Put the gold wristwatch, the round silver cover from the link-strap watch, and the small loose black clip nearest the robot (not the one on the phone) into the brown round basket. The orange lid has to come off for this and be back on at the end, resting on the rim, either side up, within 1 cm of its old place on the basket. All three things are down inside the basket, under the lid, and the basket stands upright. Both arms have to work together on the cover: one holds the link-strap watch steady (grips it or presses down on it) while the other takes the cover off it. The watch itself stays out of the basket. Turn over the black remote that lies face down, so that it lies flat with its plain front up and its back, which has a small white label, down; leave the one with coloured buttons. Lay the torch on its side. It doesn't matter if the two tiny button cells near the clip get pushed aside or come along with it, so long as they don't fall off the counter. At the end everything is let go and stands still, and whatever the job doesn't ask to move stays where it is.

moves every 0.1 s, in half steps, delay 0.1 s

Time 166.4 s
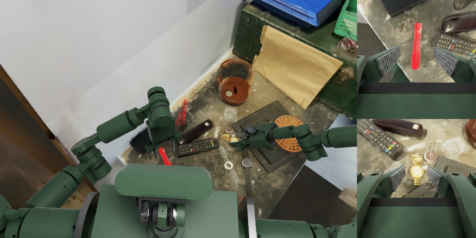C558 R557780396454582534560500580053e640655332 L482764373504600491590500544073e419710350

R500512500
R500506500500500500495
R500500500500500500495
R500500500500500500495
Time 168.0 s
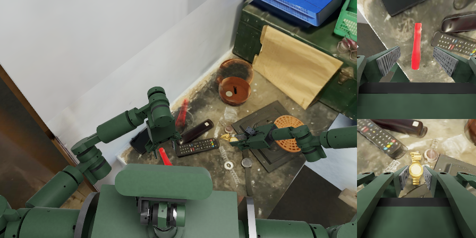C558 R557780396454582534560501580034e640656332 L482764373504600491590500544073e419710350

R499474502
R499474502
R502474501
R502474501
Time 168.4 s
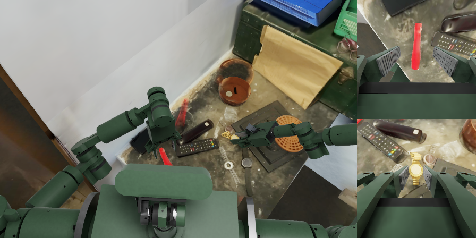C558 R557774396454582534560501580034e638649330 L482764373504600491590500544073e419710350

R500474500
R500474500
R500474500
R500474500
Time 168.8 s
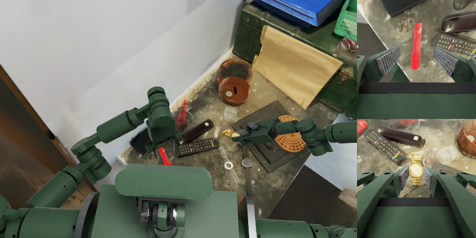C558 R557769396454582534560501580034e636644329 L482764373504600491590500544073e419710350

R499474502
R500474503
R502484501
R500496500
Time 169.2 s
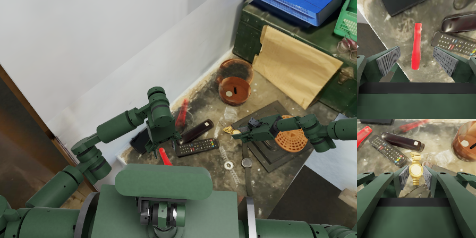C558 R557764396454582534560500580034e635640327 L482764373504600491590500544073e419710350

hold
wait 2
R502500521503504500500e498504506
R506498581510516497500e484514523
R509494645514532498500e466528544
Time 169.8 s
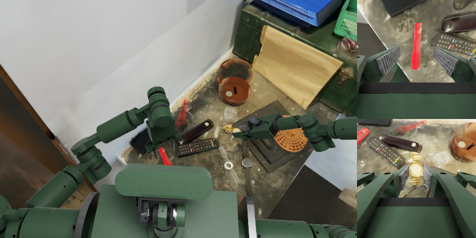C558 R558764401456582537563498578034e633641329 L482764373504600491590500544073e419710350

R510488685517544500500e451542558
R509488693516554504500e442556564
R508494673511558508500e434564564
R508506639505558511500e435568556
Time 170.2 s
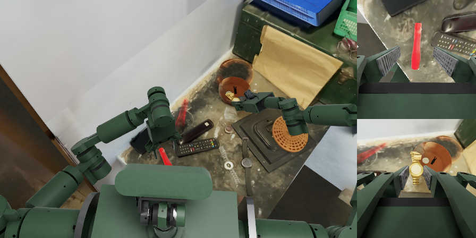C558 R561761440473575560587492549034e623650340 L482764373504600491590500544073e419710350

R507520596501554513500e441564544
R503528557496542512500e453552530
R503522527494526508500e470532518
R500510507498510503500e488512506
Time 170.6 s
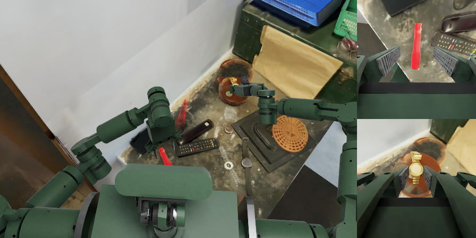C558 R563765459491574566599500514034e612661349 L482764373504600491590500544073e419710350

hold
hold
hold
hold
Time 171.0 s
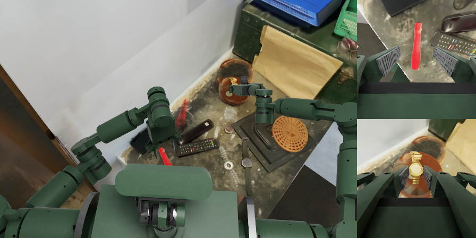C558 R563766459491574566599500513034e611663350 L482764373504600491590500544073e419710350

R500512500
R500524500
R500528500
R500528500
R498528499
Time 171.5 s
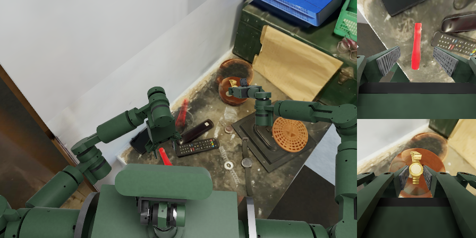C558 R563771459491574566599500513034e611666350 L482764373504600491590500544073e419710350

R498528499
R500528500
R500528500
R500520500
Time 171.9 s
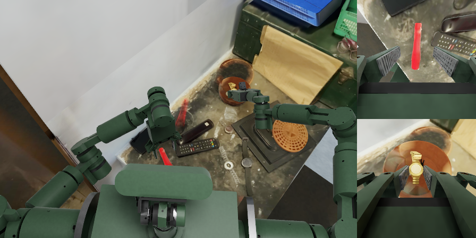C558 R563777459491574566599500513034e610670351 L482764373504600491590500544073e419710350

R500514500
R500506500500500500515
R500502500500500500515
R500500500500500500512
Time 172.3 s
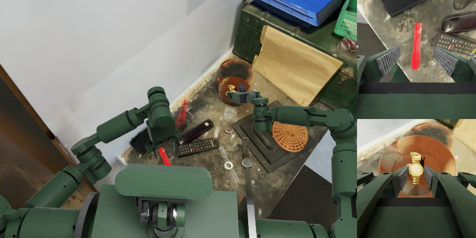C558 R563779459491574566599500513040e610672351 L482764373504600491590500544073e419710350

hold
hold
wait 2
R500488500
R500476500
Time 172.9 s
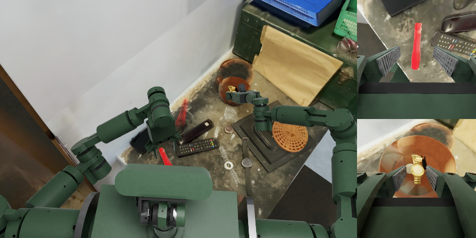C558 R563778459491574566599500513047e610671351 L482764373504600491590500544073e419710350

R500472500
R500472500
R500470500
R500470500
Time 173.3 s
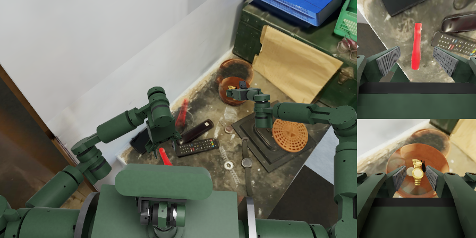C558 R563772459491574566599500513047e610667350 L482764373504600491590500544073e419710350

R500472503500500500495
R500474503500500500495
R500476500500500500491
R500476500500498500493
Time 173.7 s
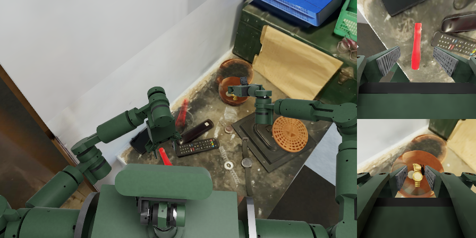C558 R563766459491574566599500513040e611663349 L482764373504600491590500544073e419710350

R500474500500498500491
R500474500500500500492
R500486500500500500495
hold
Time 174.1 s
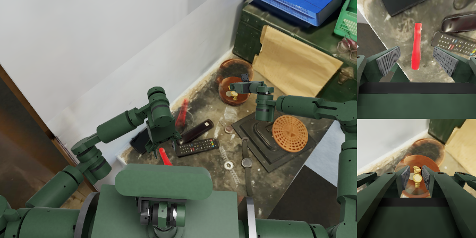C558 R563762459491575566599500513027e611660349 L482764373504600491590500544073e419710350

hold
hold
R506502499500502503500e507502497
R521510495498504513500e525504493
R540518489494508525500e551506485
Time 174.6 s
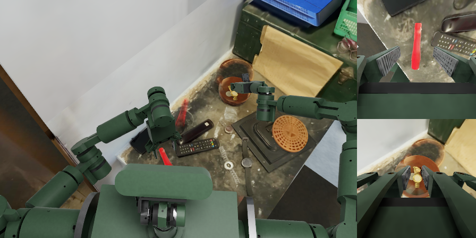C558 R564763459488574566599505512027e615660347 L482764373504600491590500544073e419710350

R559520483493514534500e569508476
R572516475491516543500e582508465
R581508470492518549500e592508455
R588496467495522551500e594510445
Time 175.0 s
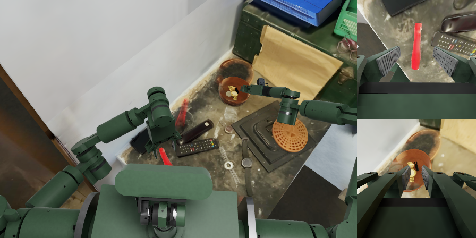C558 R578765454471572564593537501027e630661340 L482764373504600491590500544073e419710350

R590482464495522551500e590508437
R590472464498522550500e576498436
R586464466501520543500e568500436
R574462469503518537500e557502442
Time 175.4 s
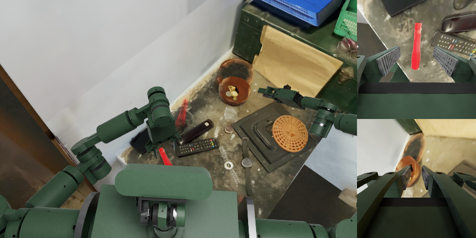C558 R596759446457559569572568487027e647663328 L482764373504600491590500544073e419710350

R558468475502512528500e540500455
R536482484501508516500e523500472
R515494493501504506500e508500489
R501498498
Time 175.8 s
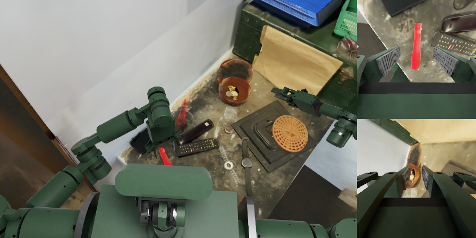C558 R603755443454552572561577484027e653663321 L482764373504600491590500544073e419710350

hold
hold
hold
R504504498500500503500e501504498
R515514489499504512500e509514494
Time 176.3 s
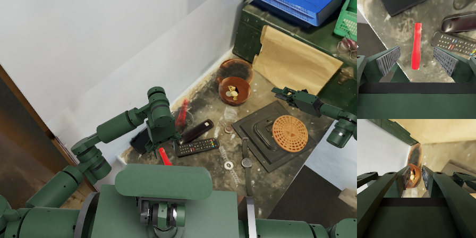C558 R604754442453551572560578484027e654664320 L482764373504600491590500544073e419710350

R531524478498508520500e518528486
R548530468499512529500e524538478
R566534459500514534500e525544472
R583534449500516534500e527544465
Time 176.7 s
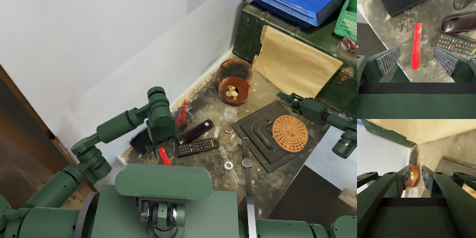C558 R613759436449540576541589480027e658670316 L482764373504600491590500544073e419710350

R596528441502518531500e528540461
R602518438502518528500e525532459
R597510437502516524500e521524461
R585504440504514518500e516518467
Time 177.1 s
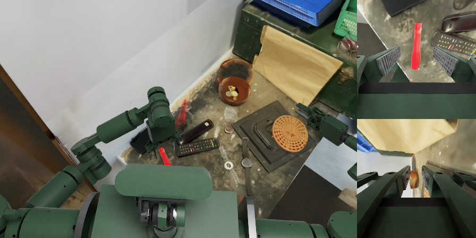C558 R633762424451527583517596479027e663677309 L482764373504600491590500544073e419710350

R567502452503510512500e512512474
R540500472503506507500e506508485
R515502489e502502494
hold
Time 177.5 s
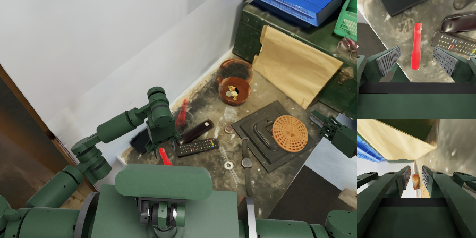C558 R642762417454523586510597480027e665680305 L482764373504600491590500544073e419710350

hold
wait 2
R498510499
R494520498
R492526497
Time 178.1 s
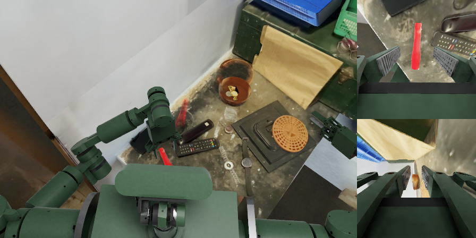C558 R642764417454522586511597480027e665681305 L482764373504600491590500544073e419710350

R492526497
R492526497
R494526498
R494526498
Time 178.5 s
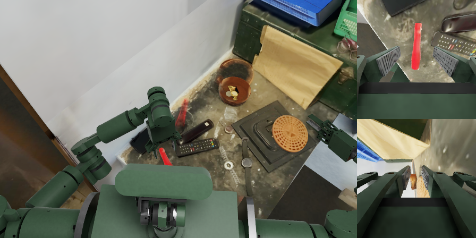C558 R641770416454522586511597480027e663685308 L482764373504600491590500544073e419710350

R492526497
R491524496e489514519
R489522495e488512516
R483512493
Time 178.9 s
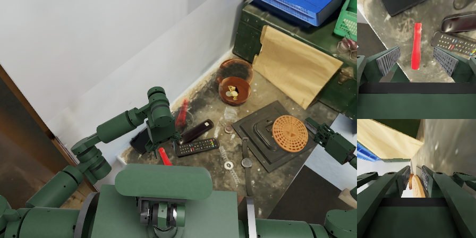C558 R639775415454522586511597480027e662688310 L482764373504600491590500544073e419710350

R479504488
R478500486
R477500488
R487500493500500500495
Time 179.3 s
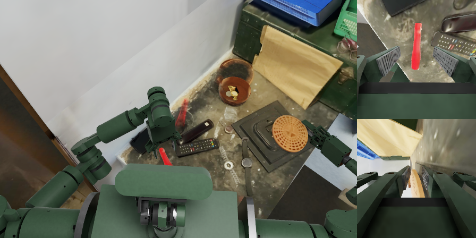C558 R635775413454522586511597480027e662687310 L482764373504600491590500544073e419710350

R498500499500500500495
R500496500500500500491
R500492500500500500494
R500490500500500500492
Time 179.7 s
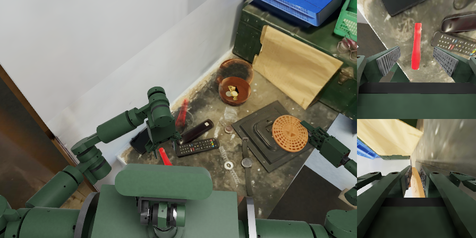C558 R634774413454522586511597480016e663686309 L482764373504600491590500544073e419710350

R500490500
R500490500
R500490500
R500488500500500500495
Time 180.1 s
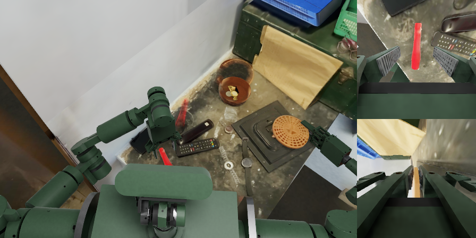C558 R634772413454522586511597480012e663684308 L482764373504600491590500544073e419710350

R500488500500500500495
R500490500500500500495
R500492500500500500495
R500492500500500500495
